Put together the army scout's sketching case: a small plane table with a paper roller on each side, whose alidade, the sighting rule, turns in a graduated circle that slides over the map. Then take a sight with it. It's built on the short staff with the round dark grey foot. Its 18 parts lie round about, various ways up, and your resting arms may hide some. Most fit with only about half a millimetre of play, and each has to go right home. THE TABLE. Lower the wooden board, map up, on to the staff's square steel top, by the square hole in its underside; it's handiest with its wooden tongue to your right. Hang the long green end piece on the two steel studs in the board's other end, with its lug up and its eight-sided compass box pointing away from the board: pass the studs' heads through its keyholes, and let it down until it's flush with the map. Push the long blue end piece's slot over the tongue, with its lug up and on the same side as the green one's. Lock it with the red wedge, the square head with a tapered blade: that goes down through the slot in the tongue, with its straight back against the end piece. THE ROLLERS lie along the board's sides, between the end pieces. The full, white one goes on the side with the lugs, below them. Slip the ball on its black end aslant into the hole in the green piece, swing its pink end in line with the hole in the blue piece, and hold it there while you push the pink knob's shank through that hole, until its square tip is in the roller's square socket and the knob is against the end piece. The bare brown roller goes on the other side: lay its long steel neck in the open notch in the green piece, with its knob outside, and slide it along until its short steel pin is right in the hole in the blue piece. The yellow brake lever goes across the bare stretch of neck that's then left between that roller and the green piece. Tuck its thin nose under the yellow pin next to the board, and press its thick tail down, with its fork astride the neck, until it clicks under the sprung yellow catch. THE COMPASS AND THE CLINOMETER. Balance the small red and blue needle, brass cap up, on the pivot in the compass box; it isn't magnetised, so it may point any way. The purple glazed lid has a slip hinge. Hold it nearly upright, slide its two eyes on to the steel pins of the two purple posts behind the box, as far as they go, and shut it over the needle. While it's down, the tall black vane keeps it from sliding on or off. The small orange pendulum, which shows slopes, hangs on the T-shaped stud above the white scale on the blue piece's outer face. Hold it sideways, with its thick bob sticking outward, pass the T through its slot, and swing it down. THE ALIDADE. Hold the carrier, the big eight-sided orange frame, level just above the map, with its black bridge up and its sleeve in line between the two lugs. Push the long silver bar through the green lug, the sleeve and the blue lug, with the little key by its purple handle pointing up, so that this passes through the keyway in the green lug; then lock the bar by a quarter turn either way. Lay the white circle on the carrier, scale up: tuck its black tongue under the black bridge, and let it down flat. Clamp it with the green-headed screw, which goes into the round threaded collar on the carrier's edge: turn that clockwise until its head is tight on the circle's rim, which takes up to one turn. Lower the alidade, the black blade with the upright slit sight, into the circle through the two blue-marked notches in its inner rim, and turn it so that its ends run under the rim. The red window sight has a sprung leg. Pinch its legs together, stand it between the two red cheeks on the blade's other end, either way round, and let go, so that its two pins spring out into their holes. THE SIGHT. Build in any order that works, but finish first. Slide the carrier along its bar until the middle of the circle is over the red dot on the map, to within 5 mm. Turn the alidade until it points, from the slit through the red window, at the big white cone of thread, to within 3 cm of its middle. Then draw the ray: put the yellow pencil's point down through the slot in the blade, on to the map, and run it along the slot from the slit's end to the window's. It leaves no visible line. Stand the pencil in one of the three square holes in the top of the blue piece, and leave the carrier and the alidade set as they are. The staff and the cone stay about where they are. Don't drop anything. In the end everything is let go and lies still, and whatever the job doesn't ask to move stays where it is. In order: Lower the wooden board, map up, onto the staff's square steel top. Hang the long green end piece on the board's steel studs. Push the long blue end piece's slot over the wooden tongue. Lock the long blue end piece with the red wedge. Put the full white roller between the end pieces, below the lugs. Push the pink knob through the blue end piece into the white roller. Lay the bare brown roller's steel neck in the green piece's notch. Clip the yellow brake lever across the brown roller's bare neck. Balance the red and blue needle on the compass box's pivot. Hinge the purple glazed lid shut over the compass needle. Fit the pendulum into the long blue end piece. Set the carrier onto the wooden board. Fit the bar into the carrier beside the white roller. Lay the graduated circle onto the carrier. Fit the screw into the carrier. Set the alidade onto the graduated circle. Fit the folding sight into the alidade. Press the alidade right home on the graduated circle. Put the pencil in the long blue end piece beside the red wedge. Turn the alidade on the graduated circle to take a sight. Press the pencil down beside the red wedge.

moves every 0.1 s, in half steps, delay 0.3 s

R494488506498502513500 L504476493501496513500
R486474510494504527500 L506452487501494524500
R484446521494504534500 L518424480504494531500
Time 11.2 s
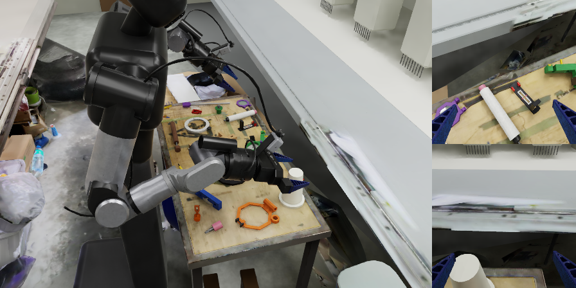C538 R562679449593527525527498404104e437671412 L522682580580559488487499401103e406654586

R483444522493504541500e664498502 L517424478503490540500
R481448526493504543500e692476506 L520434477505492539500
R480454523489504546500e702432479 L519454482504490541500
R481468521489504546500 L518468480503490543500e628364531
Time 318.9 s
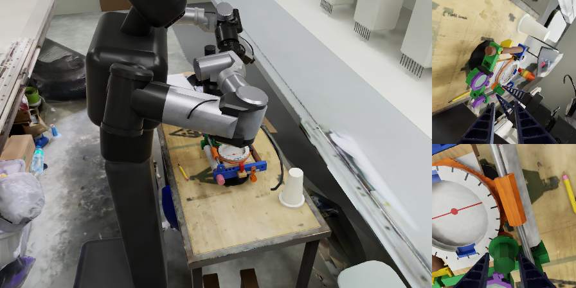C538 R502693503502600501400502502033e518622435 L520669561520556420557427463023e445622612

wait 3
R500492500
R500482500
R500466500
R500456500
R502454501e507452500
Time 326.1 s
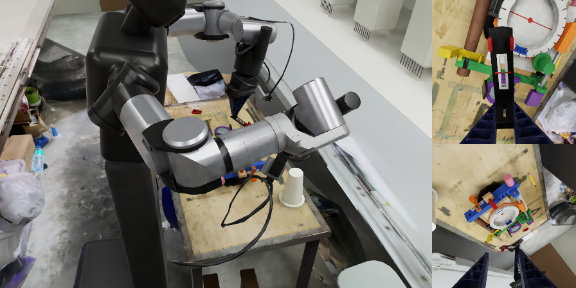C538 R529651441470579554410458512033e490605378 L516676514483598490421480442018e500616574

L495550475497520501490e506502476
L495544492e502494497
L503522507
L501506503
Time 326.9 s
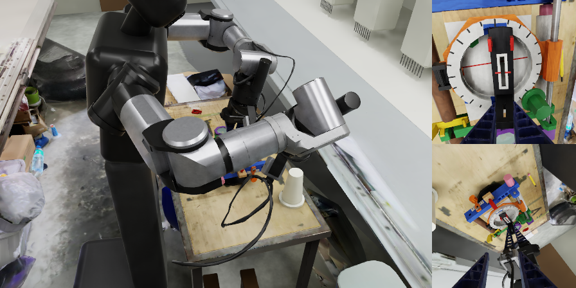C538 R529651441470579554410458512033e490605378 L513690501478597493406477476018e504618561

L500502500
L498508499
L500510500e501488498
L498512499e503486499
L504506505
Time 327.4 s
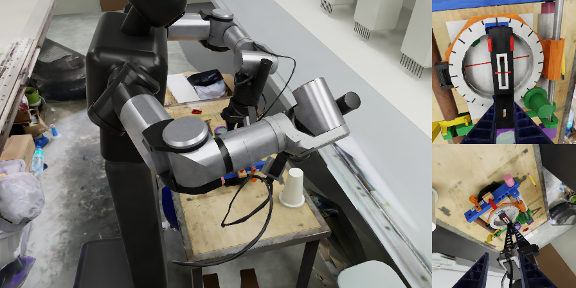C538 R529651441470579554410458512033e490605378 L514691501478597495405477477018e504617560

L505502503
L503502502503498488490
L497506501508500474490
L493506500508502469490
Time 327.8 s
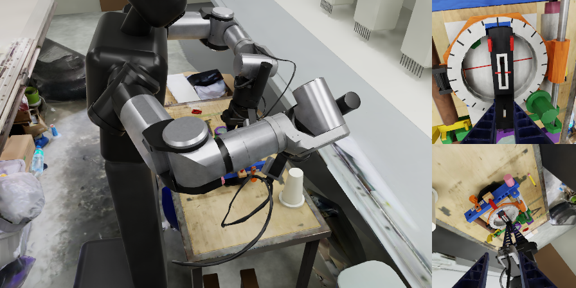C538 R529651441470579554410458512033e490605378 L514692501478597495405477477018e505616560

L491504499506502468490
L493502500505502482490
L494502501
hold
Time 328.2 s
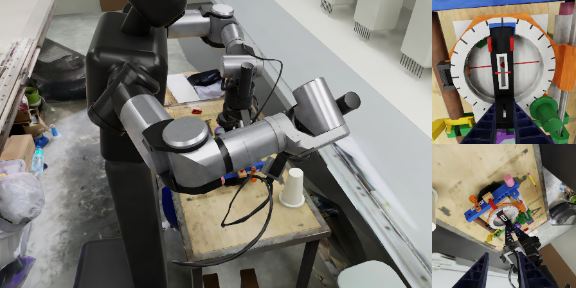C538 R529651441470579554410458512033e490605378 L514693501496600499403496474018e505614561

hold
hold
hold
L497500498500490500490
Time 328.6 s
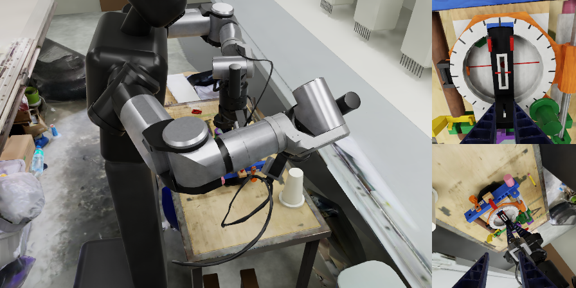C538 R529651441470579554410458512033e490605378 L514694501501600501403501475018e505613561

L494500498498480499490
L492500497498480499490
L492500497499480502490
L492500497499478502490
L492500497500478500490
L492500495500480500490
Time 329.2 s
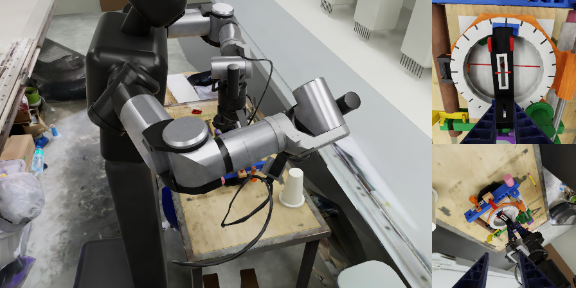C538 R529651441470579554410458512033e490605378 L513694501502600500407502463018e505614561

L492500495499480502490
L493500496499478502490
L492500497500478500490
L492500495500478500490
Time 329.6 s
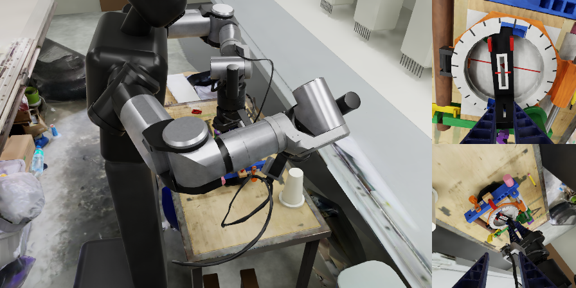C538 R529651441470579554410458512033e490605378 L512694500502600501415502448018e505614560

L492500495499480502490
L492500495497480501490
L492500495498478499490
L492500495500478500490
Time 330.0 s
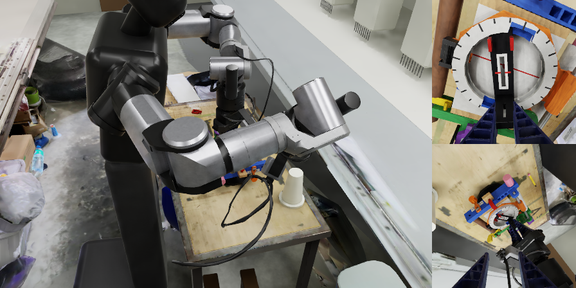C538 R529651441470579554410458512033e490605378 L511694499502600501426502433018e505615560

L494500494499478502490
L494500494499478502490
L494500494500478500490
L495500497500488500490
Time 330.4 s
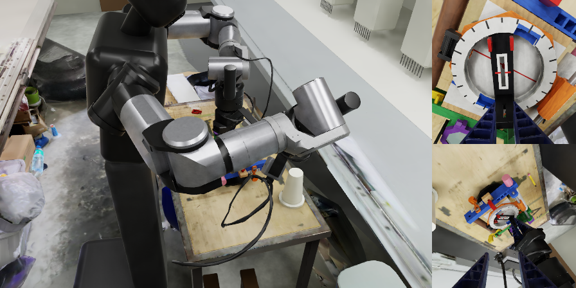C538 R529651441470579554410458512033e490605378 L509694498502600500438502421018e505615560

hold
hold
hold
L498500499499500502514
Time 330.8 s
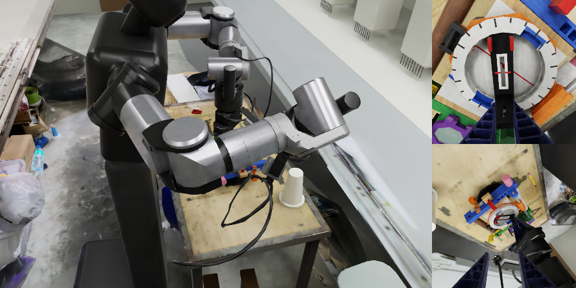C538 R529651441470579554410458512033e490605378 L509694498502600501446502416018e505616559

L500500500499500502514
L500500500500500500511
hold
hold
hold
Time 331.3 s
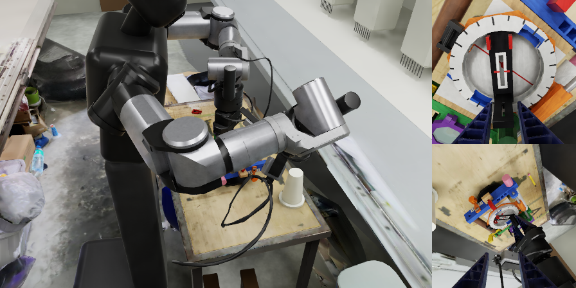C538 R529651441470579554410458512033e490605378 L509694498501600500446501416030e505616559

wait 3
L500490500
L500480500
L500466500
L500458500
L500456500
L500458500
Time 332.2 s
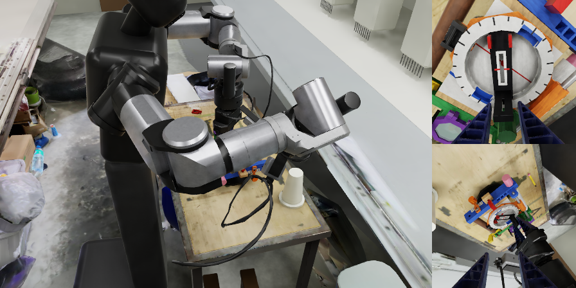C538 R529651441470579554410458512033e490605378 L509691497502600500446501416030e505614559

L500476500e500472500
L502492501e500482500
hold
hold
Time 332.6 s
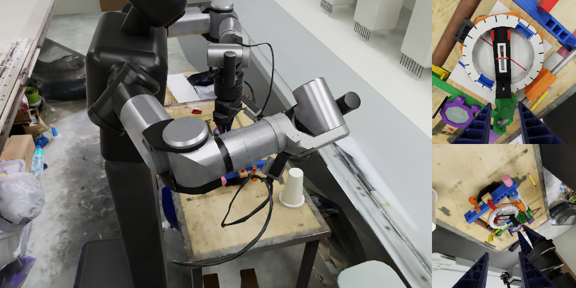C538 R529651441470579554410458512033e490605378 L509683497502600500446501416030e505610559

hold
L490510529500498500511
L482518557500496500511
L471528584502494501506
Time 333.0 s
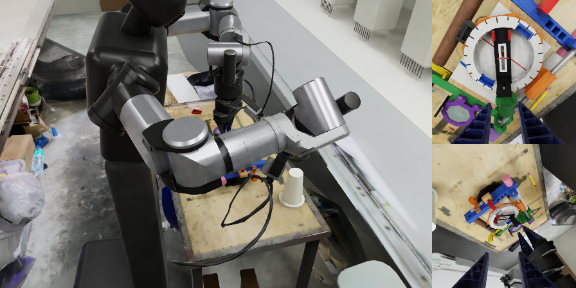C538 R529651441470579554410458512033e490605378 L509682497502600500447501415030e505608561

L467532595501492503500
L464534603499492502500
L464534603500492500500
L462534602501492503500
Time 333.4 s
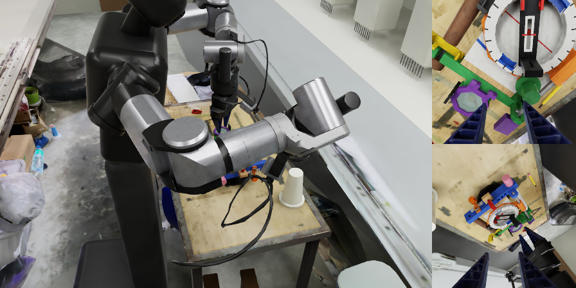C538 R529651441470579554410458512033e490605378 L505686511502600501450502413041e501609572

L462534599499492502500
L463534600500490500500e410504582
L462534602501492503500e404498574
L463532600499492502500
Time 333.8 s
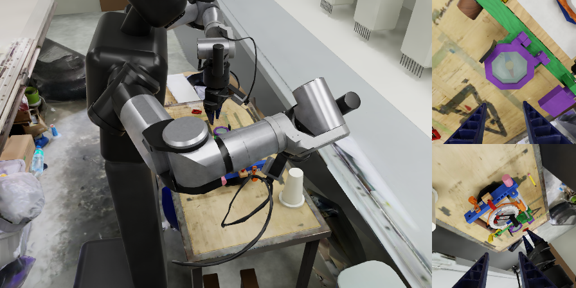C538 R529651441470579554410458512033e490605378 L498694535502600500457501410041e485609594

L465532601499490502500
L462534602501490503500
L466534604502490501500
L466534604502488501500
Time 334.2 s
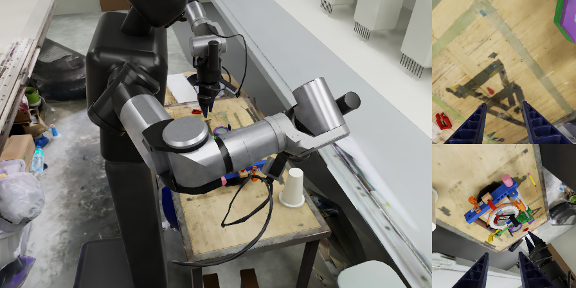C538 R529651441470579554410458512033e490605378 L491700557502600500462501408041e465605607

L464534606501488503500
L467532602501490503500
L468530601502488501500
L474526581502490501500
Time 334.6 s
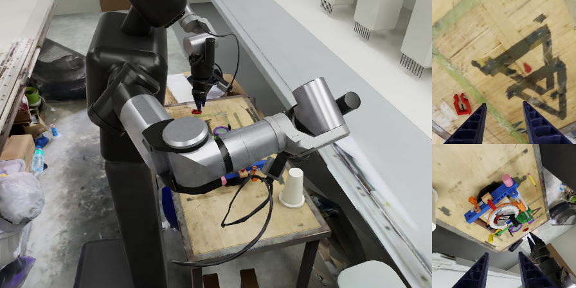C538 R529651441470579554410458512033e490605378 L486706575501600500467501406041e451598612

L479520565502492501500
L489510531
L494502513
hold
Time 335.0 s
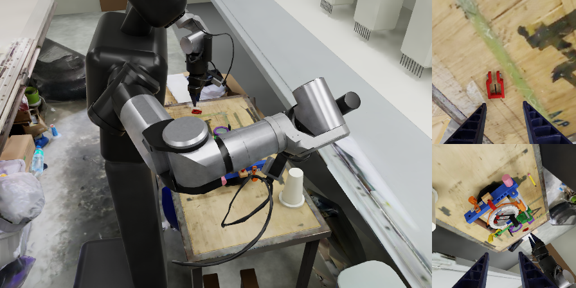C538 R529651441470579554410458512033e490605378 L480712594501600500473500404041e443593612

hold
L500522500
L501544498
L498546499
L497538501
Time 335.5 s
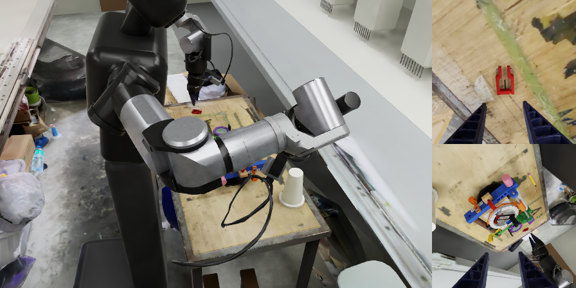C538 R529651441470579554410458512033e490605378 L480714596501600501474501403041e443594612

L499530502
L497526501
L499514502
L500506500
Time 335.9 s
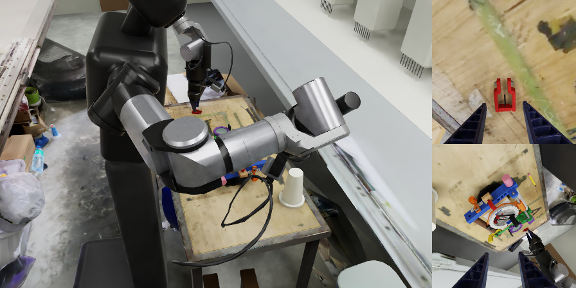C538 R529651441470579554410458512033e490605378 L479722596501600501474501403041e446599613

L500502500
hold
L500500500502500501460
L500502500502500501460
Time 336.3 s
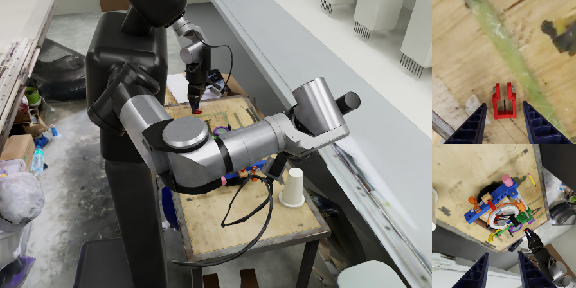C538 R529651441470579554410458512033e490605378 L479724596501600501474501403041e447601613

L501502498500500500474
L502502497498500499483
L502500497498500499483
L502500497500500500483
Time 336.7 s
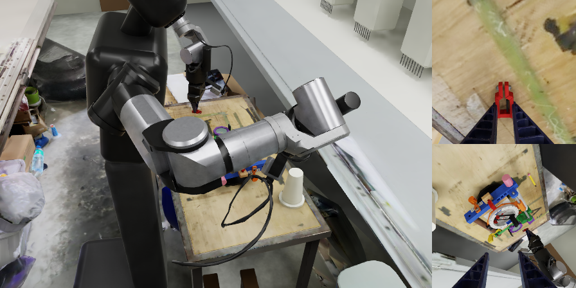C538 R529651441470579554410458512033e490605378 L479724596500600502475502403017e447601613

hold
hold
hold
hold
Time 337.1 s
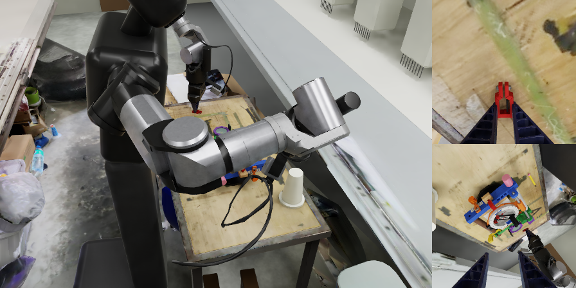C538 R529651441470579554410458512033e490605378 L479724596500600501475501403017e447600613

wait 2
R500500500500500500491 L502470497
R500500500500500500491 L502438494498502499490
R500500500500500500494 L518424469498510496490
L530426439498516496490
L539430418494518494490
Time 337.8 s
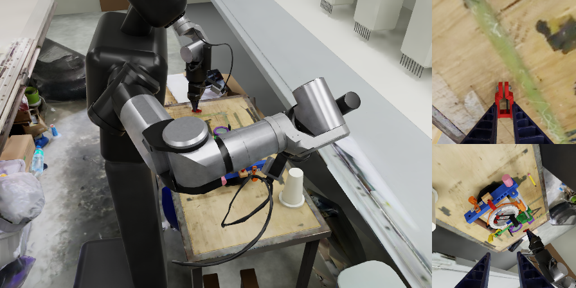C538 R529651441470579554410458512028e490605378 L479720595500600501475501403017e446599613

Re497484498 L539432418495518492490
Re497482498 L539432418495520492490
L541432415494520494490
L540432416496520495490
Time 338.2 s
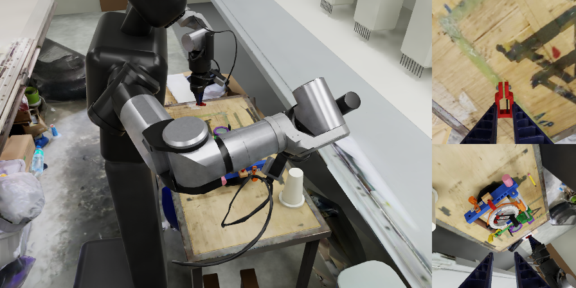C538 R529651441470579554410458511024e490605378 L485705582503600498465500406017e445593612

L542434417495520492490
R498498529502504511500 L542434417495520492490
R493498558505508522500 L540432416495520492490e561526487
R489498583505510532500 L543432416495520492490e567528482
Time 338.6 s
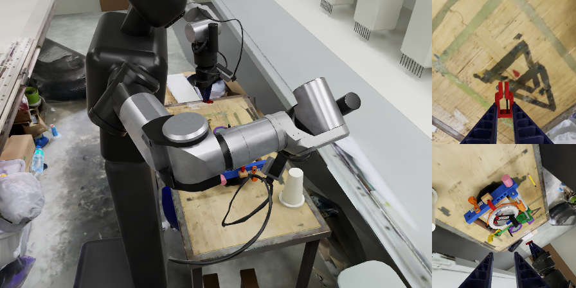C538 R529651441470579554410458512024e490603379 L493691565506600494452498413017e452594611

R487496597505514537500 L540434416494518494490
R487496604506512538500e543524540 L544432419494518494490
R487496604506512538500 L544432419495518492490
R488498602505514539500 L544432419495518492490
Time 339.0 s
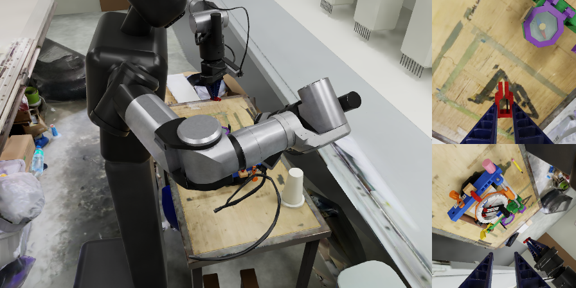C538 R528650454460571559421441517024e496608383 L501677547509599490439497421017e465598607

R487496601507514540500 L542432417494518494490
R488496602505514539500 L542434420496516495490e567494438
R487496604505514539500 L540434424496516495490e560490437
R488496599506512538500 L530448439496514495490
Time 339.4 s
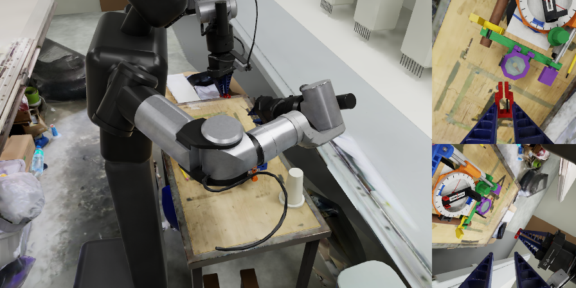C538 R525649477448554567443420520024e504614392 L509664529512598485428498430017e480598598

R488498595506512538500 L525460454496510495490
R492500574505510529500 L513480477
R493502555503508521500 L504494493
R499500528501504513500 L501500503e494484501
